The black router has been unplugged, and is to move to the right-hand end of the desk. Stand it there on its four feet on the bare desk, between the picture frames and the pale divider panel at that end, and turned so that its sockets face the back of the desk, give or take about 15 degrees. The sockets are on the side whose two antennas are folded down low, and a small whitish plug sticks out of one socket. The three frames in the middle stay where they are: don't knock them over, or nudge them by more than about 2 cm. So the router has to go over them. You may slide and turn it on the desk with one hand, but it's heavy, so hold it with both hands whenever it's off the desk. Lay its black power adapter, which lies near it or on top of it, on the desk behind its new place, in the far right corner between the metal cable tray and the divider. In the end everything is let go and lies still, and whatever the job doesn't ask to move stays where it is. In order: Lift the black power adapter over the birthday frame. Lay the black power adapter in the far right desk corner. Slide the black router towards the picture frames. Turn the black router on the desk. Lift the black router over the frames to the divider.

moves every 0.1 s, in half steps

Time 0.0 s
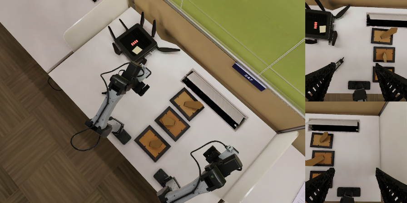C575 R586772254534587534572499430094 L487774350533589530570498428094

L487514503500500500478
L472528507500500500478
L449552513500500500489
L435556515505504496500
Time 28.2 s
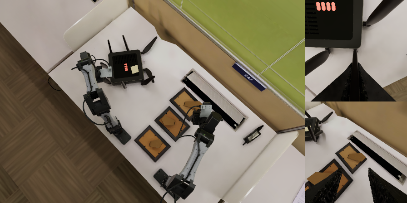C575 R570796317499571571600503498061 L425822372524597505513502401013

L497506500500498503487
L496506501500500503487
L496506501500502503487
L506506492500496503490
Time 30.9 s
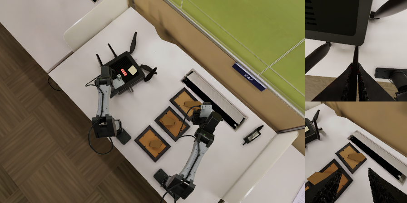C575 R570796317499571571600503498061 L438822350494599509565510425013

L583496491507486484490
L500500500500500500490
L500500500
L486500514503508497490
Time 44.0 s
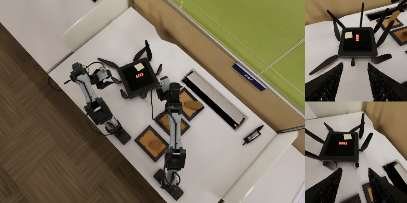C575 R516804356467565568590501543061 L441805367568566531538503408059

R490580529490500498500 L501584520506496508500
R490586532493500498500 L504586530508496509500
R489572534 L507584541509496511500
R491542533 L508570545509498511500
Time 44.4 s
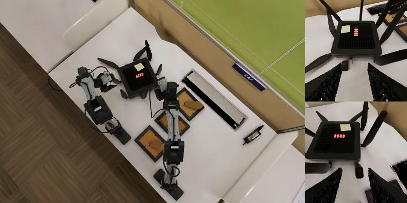C575 R514820360468570564590502543061 L444818367568566531538503408059

R493532529507500499500 L506560542508496509500
R497520518504500499479 L496542537506496508481
R499512511503500500479 L493532529502494506481
R501504504502500499490 L491522523501496504490
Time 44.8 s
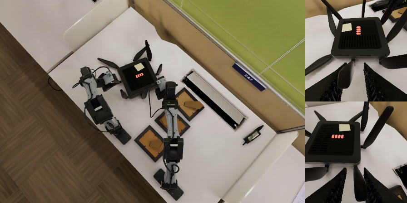C575 R513822363468568566590501543041 L445822370567566534539508408041

R501504504 L494520518
R501504502 L496520514
R501504502 L497520513
R500506500500500500460 L498516510497498503460
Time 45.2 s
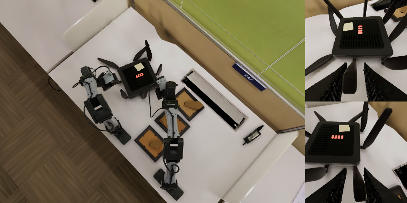C575 R513822363468568566590501543029 L445823372566566534540508408029

R500504500500500500460 L497512505498498504460
R500506500498500501484 L497508503498498504483
R497506500498500501487 L499508498495500504488
R497506500498500501487 L499508498495500504488
R497506500498500501487 L497508497495498504488
R502486499501500502490 L503488497500500503490
R505466496506500501490 L507468499501500502490
R518448490508504501490 L521452501506504501490
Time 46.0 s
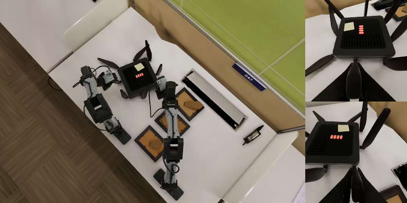C575 R514822363469568567591500542014 L444824372566566535540509409013

R531432485512506498490 L535434502508506501490
R544418477512510498490 L551420502510510500490
R553402470510512500490 L566406498510514497490
R563388464509514498490 L577398497511516491490
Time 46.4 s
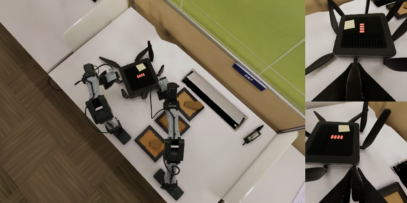C575 R516822361469568567592503540014 L448822373562572531537508408013

R568376463512516496490 L584388499514518489490
R554378471515512493490 L569392503517514483490
R539382484519508492490 L552398504522510480490
R526386497522506492490 L536402507525508480490
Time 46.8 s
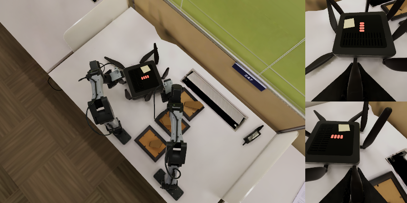C575 R522821357471571565593505536014 L453821372561575525533504406013

R521388501524504491490 L532404510526506479490
R521388501524504491490 L532402510526506479490
R521388501524504491490 L532404510526506479490
R521392504524504491490 L530406512528506480490
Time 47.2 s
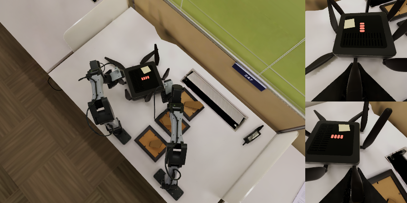C575 R522819355471572563593507535014 L454819370561576523532502405013

R517398512526504491490 L528414516529506479490
R515408524529502492490 L525424521531504478490
R513424528528502490490 L523440525528504477490
R510442528522502492490 L519458526522504480490
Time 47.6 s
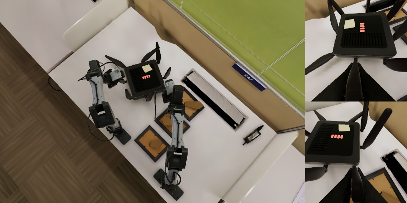C575 R524811354473570567594503535014 L456812370563573526532506405013

R506458526519502495490 L516472523519504482490
R502468524516500497490 L514478520516504485490
R501476520513500497490 L514484514511504486490
R500480516510500500490 L512488508508504488490
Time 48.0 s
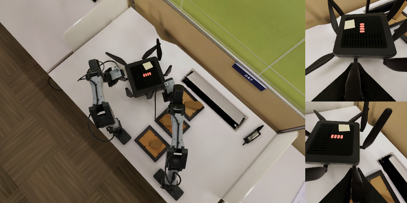C575 R524809356475567570594499534014 L457810372565569530531511406013

R499486511506500501490 L511492504504504489490
R498490507 L508494501501502492490
R497494505 L509496498501502492490
R495496504 L509498498499502493490
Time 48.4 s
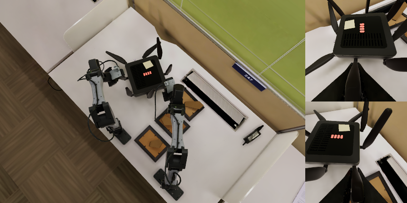C575 R525807357476566571594497534014 L457809373566568531532512406013

R495496504 L507498497499502493490
R495496504 L507498497499502493490
R497496503 L507498497499502493490
R497498503 L507498497499502493490
R497498503 L507498497499502493490
R497498503 L507498497499502493490
R497498503 L507498497499502493490
R497498503 L507498497499502493490
R497500503 L507498497498502494490
R497500503 L507498497498502494490
R497500503 L507498497498502494490
L507498497498502494490
L507498497498502494490
R511488494501504504490 L523486497498506494490
R524476485503506503490 L540474498499510496490
R546460471501514502490 L563458498499514496490
R567444456501518502490 L584442496498518494490
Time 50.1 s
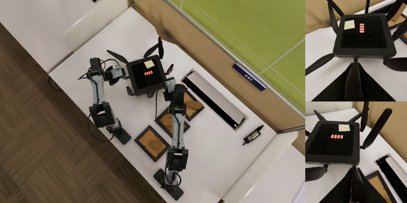C575 R528806356477566572595498532014 L460807374567568529529513405013

R585428433501524502490 L609430488499524493490
R594422419500528500490 L623426483499528493490
R595426405501532502490 L628430473498530494490
R592432397501532502490 L628432468499532496490
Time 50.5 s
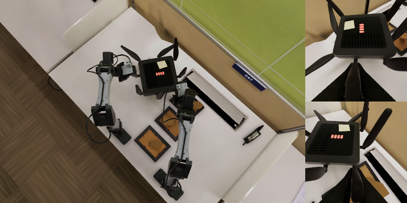C575 R543795346488566574598497519014 L478797373572567519515512402013

R588444392503534503490 L626442462497532497490
R584456391503534503490 L625452460499532498490
R578470387501534504490 L623464454497532500490
R573480384501534504490 L620472448498530501490
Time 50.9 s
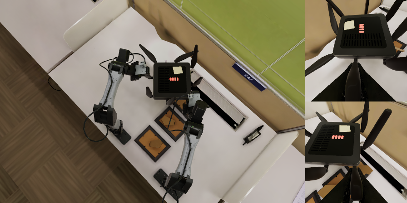C575 R557786329501566575600496502014 L499789367576565505497511401013

R568492380501534504490 L615480442500530503490
R562498380503534503490 L613486439503530503490
R558502378504534502490 L610490436504528502490
R555504381506534501490 L609490434507528499490
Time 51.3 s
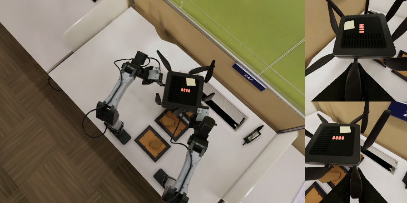C575 R566784308513567573599498484014 L516789356574566489479507402013

R552504380504532499490 L607488431509528498490
R548504381506532498490 L605486430512526498490
R545504381506532498490 L602484425513526497490
R541506379507530497490 L597484423513524497490
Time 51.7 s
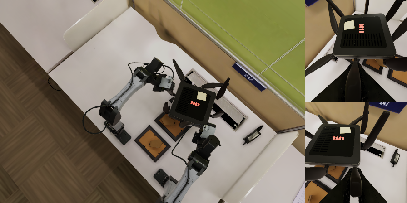C575 R572783286526567569595498468014 L531789342571566475463505407013

R535506381506528498490 L591486418513524497490
R533510383506528498490 L587488416515522496490
R529512384506526498490 L583490415513520494490
R526516383506524498490 L580492412513520494490
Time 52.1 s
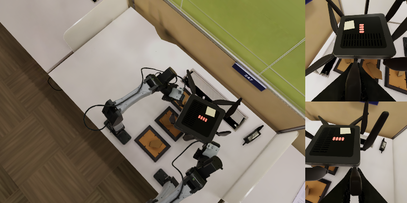C575 R575782264537567565588497453014 L543789325566565464449505414013

R525524385506524498490 L576500410513520494490
R522532387506522498490 L573506409515518493490
R520544391507520499490 L568514409515516493490
R520552391506518501490 L564522407515514496490
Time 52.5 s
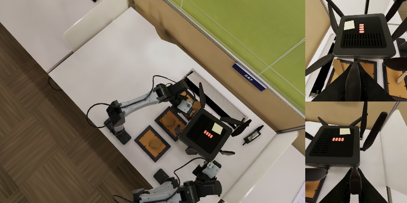C575 R576784243548565559579496439014 L554790308561565455437506423013

R517566394504514502490 L558536406515512496490
R512580395505510503490 L554548405513512494490
R506594397505508506490 L546558408513512494490
R500602399507504505490 L545562409516512492490
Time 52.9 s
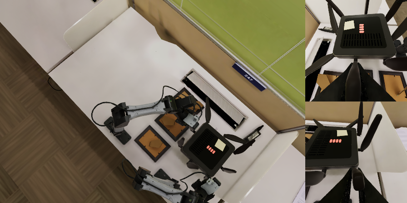C575 R577791223558566549569493428015 L560799290554566448430501429013

R499610410511500504490 L544564418518512488490
R498612419513498500490 L542562425520512484490
R498606440515496496490 L540556444521510478490
R502598458515494490490 L540546460521508472490
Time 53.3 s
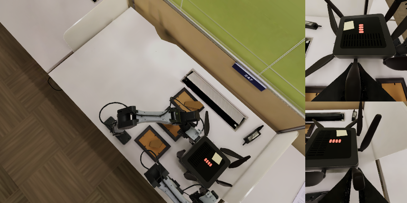C575 R575807207554571545565499424015 L561814275545569444425495434013

R507586484514492486490 L540536486520506468490
R511576501516492482490 L542526502519504464490
R516564513516492479490 L546514512521502462490
R513566516515492483490 L543520514519500466490
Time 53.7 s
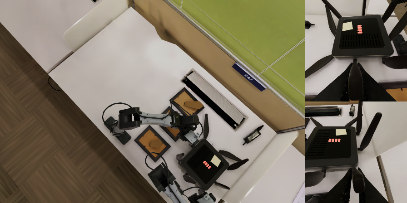C575 R575816204556569545564499423016 L562821272546568443423497436014

R508564516514490486490 L538524515519498472490
R504562517513490487490 L535528515518496475490
R500500500500500500490 L500500500500500500490
R500500500500500500490 L500500500500500500490
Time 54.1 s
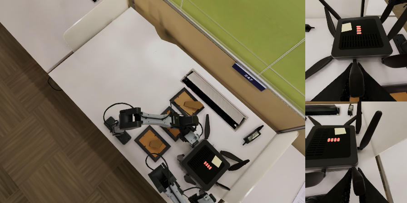C575 R576817203557570543563497422016 L563822271547566441422499437014

R500492503
hold
R500508503 L501502502506498498490
R500508503 L501502502506498498490
R497518500506496495490 L500504500510498497490
R494526499509494495490 L497508500512496496490
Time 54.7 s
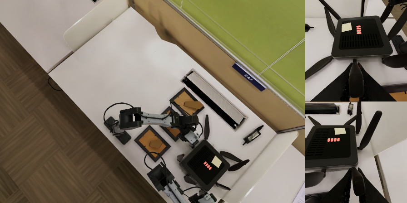C575 R576815203556571542563496422016 L562822271546565439422497438014

R492536496512492493490 L496510498515494493490
R491546495515490493490 L493512498518494490490
R490552498516490492490 L493514501520492489490
R488552504515488490490 L492516506521490491490
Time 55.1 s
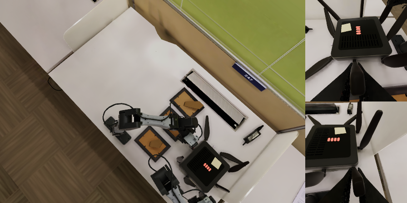C575 R576818200557569545563498423016 L562822268547565440421500438014

R488550507515490490490 L493516511521490491490
R488552510515490490490 L494516512521490491490
R489546512514490491490 L497516515519490492490
R490540516512492493490 L498514517516490495490
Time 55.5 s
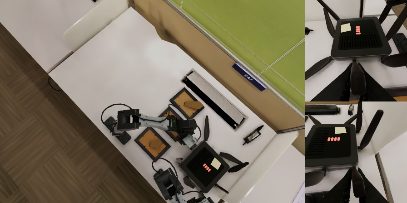C575 R575820199557567547564499423016 L561822267549565442422504438014

R491536518511492494540 L500514518515490496540
R491534518511492494540 L501512520515490496540
R486532530520494499539 L502516524516486497539
R473532556533494509511 L504530530518480503513
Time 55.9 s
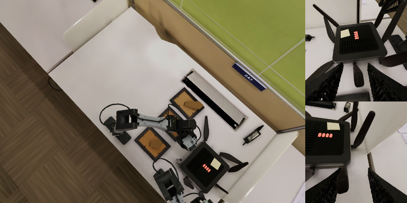C575 R578821193563567540565485425062 L561819266550562439419508442061

R471532560534494513505 L502540532519478508506
R469526564534494513500 L504540533518478509500
R469516564535496515500 L508532532516480507500
R471504560535500515500 L511524530517480505500
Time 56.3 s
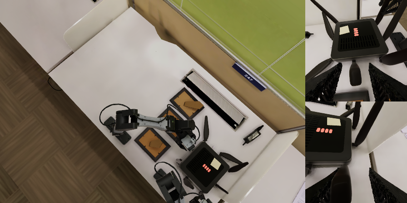C575 R577826194562566542567485427065 L560822267550564441420507440064

R473468556534506511500 L508492529514482504500
R475436549533510506500 L503464526511486504500
R477404545535520495500 L493426523510490502500
R483378539533526486500 L491396523508492501500
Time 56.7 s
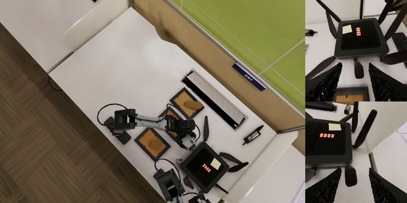C575 R576820194567563540561485423065 L560816268551566445422509438064

R488368543535530479500 L485382523506492501500
R492366548539530478500 L476388525507494505500
R496374549542528482500 L473412524506494511500
R499382550544524485500 L472428523506494513500
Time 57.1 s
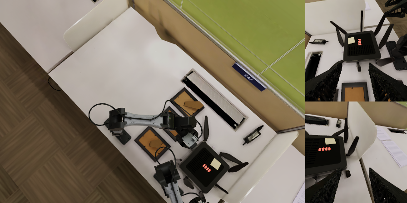C575 R576803193580551531548476415065 L559797268554564445423512438064

R499416550543516493500 L475462520506494513500
R495446545541512500500 L479486522504494512500
R491468543538508505500 L485500520505494509500
R492474540533506506500 L492500519505494506500
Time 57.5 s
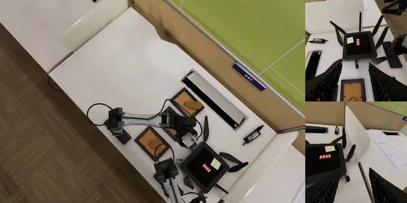C575 R577797194584546530543478412065 L556794268552566445422510438064

R490476539531504506500 L495498519504494505500
R490476539529504504500 L496496521505494503500
R491480536528502506500 L500494518504496502500
R491486533525502505500 L501492514
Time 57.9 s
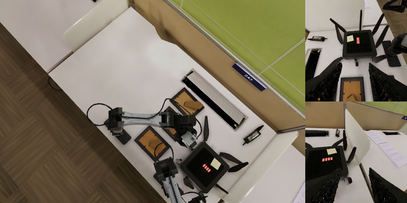C575 R577795196584545531542483411065 L556794270551567447423508436064

R491494528521502506500 L502494509
R493498523517500505500 L501500504
R494500518512500506500
R496500511508500504500
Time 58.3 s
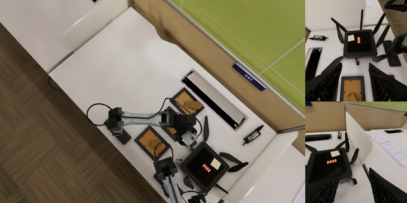C575 R576794199584544533541490409065 L556794271551568448424508436064

R498502507
hold
hold
hold
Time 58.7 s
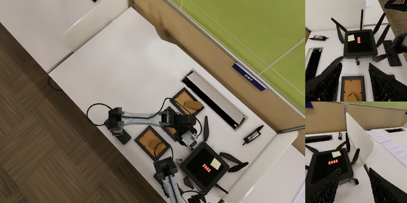C575 R576794199583544534541492409065 L556794271552568448424509436064

hold
hold
hold
hold
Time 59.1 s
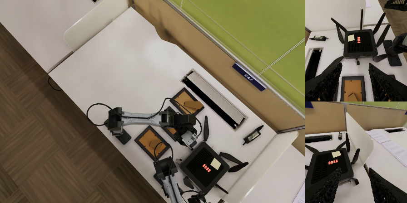C575 R576794199583544534541491409065 L556794271552568448423509436064

hold
hold
hold
hold
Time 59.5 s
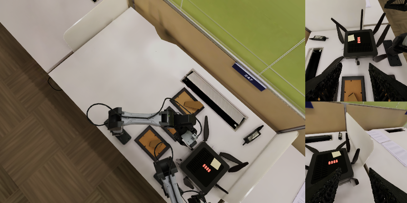C575 R576794199583544534541491409065 L556794271552568448423509436064

hold
hold
